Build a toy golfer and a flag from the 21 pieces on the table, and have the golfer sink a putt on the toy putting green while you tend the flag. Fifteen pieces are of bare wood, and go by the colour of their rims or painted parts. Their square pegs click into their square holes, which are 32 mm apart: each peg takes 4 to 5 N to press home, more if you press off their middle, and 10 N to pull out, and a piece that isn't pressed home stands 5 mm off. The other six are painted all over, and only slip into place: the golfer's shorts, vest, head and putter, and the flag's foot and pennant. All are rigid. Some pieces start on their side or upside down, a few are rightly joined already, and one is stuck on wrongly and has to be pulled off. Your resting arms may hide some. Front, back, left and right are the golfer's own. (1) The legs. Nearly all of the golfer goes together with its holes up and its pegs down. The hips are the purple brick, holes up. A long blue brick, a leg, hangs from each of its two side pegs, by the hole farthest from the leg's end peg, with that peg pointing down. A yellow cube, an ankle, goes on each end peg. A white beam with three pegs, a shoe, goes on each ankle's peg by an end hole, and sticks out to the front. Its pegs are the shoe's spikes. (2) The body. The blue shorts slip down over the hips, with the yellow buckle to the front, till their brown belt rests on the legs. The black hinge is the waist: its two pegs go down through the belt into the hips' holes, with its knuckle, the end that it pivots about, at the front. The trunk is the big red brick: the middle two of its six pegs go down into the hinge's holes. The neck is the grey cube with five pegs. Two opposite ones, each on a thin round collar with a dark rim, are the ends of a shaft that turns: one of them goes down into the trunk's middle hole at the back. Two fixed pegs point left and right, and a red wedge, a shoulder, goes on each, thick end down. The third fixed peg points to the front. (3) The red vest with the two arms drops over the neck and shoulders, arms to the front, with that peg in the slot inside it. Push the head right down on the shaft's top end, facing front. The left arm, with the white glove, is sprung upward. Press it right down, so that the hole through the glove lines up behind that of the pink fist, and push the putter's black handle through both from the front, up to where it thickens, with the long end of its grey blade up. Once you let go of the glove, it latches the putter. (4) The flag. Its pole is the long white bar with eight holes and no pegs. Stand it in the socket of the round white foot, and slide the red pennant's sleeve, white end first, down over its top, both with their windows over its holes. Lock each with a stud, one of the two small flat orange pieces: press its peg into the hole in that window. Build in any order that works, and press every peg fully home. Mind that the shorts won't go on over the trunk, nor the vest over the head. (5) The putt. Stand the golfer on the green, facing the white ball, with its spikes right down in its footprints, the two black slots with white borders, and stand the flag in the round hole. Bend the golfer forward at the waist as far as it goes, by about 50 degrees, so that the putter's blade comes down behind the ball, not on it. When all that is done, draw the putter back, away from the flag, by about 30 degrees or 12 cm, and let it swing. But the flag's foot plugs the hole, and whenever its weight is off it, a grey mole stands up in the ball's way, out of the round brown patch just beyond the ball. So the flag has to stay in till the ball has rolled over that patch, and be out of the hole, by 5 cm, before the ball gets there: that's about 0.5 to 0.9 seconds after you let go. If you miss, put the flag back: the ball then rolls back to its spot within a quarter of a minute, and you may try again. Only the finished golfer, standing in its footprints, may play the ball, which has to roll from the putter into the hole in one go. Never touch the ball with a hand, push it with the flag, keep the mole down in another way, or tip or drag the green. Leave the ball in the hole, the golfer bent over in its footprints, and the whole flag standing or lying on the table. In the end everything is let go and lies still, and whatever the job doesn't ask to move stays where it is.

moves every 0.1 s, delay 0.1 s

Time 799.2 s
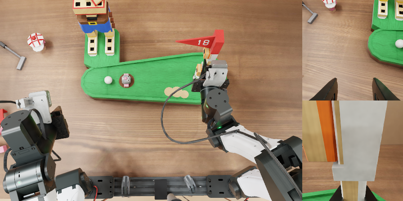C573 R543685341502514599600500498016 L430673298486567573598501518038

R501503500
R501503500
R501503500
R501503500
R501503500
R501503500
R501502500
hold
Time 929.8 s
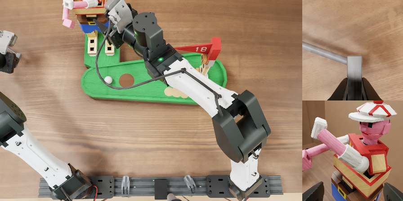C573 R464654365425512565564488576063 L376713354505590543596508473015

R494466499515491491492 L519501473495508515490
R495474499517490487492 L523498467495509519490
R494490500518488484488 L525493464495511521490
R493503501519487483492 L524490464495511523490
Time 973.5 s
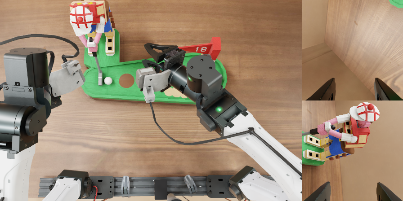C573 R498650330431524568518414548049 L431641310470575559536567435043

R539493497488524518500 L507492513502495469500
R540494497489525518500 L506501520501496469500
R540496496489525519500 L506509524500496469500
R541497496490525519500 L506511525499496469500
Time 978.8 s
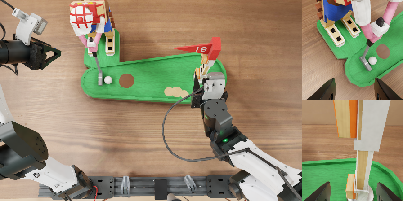C573 R541690330494529596600501506049 L430667341552574542580474447043

R508493503502504499500 L500497502
R505494502502503499500 L500498501
R504494502
R503495502
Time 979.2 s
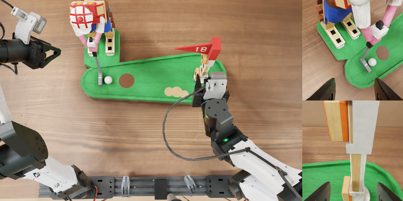C573 R542689330496528596600501504049 L430667342553573543580473447043

R503495502
R503495502
R503495502
R503495502
R502495502 L506508501506497498500
R502495502 L511515502511494497500
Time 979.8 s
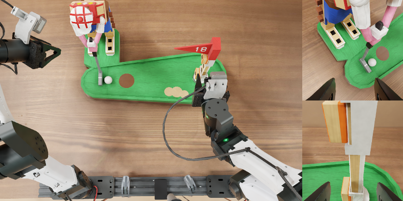C573 R542689330497527596600501503049 L429667344552572546581476446043

R502495502 L519521495512491494500
R502495502 L523517491513490493500
R502495502 L526515490513490492500
R502496501 L525519490511490491500
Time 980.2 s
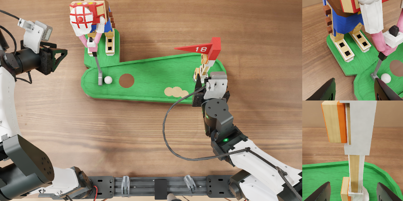C573 R543689330497527596600501503049 L433674346548559565585486449043

R501496501 L524523490510490490500
R501496501 L523525490509490490500
R500496501 L522526490509489490500
R500496501 L520527491509489490500
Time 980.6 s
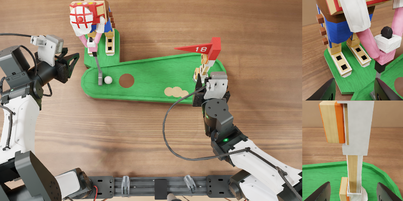C573 R543689330498527596600500502049 L440680346546541579588491453043

R500496501 L517530492508487490500
R500496501 L515532492507486491500
R500496501 L513536494507486491500
R500496501 L510541495505485490500
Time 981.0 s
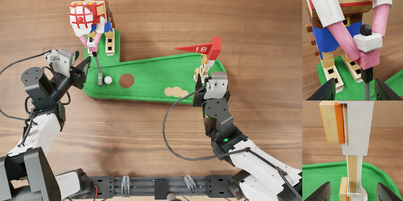C573 R543689330498527596600500502049 L448684346542519589591496458043

R500496501 L507542495503485491500
R500496501 L504537495502486492500
R500496501 L500530496502486493500
R500496501 L496522496499488495500
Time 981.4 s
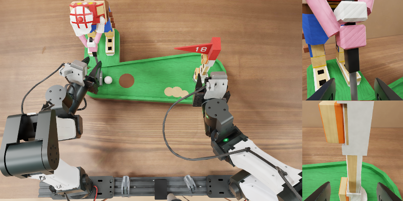C573 R543689330498527596600500502049 L453693346536505593593493464043

R499496501 L495519496498490496500
R499497501 L496510497498491499500
R499498501 L496507496498493500500
R499498501 L495505495498494500500
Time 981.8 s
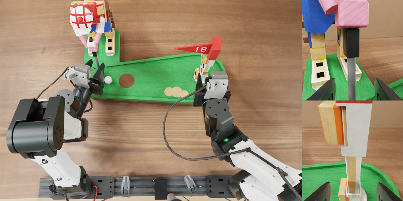C573 R543689330498527596600500502049 L454697346532506595594490469043

R499498501 L494503495499494500500
R499498501 L495503494499495500500
R499498501 L495503494499496500500
R499498501 L495503494499496500500
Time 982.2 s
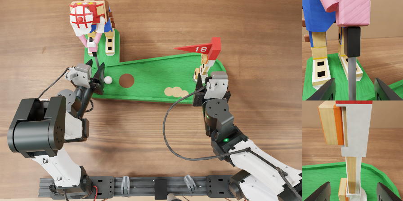C573 R543689330498527596600500502049 L454697346531507595595490470043

R499498501 L496503494499496500500
R499498501 L495503494499496500500
R499498501 L495503494499496500500
R499498501 L496503494499496500500
R499498501 L496503494499496500500
L496503494499496500500
L496503494499496500500
L496503494499497500500
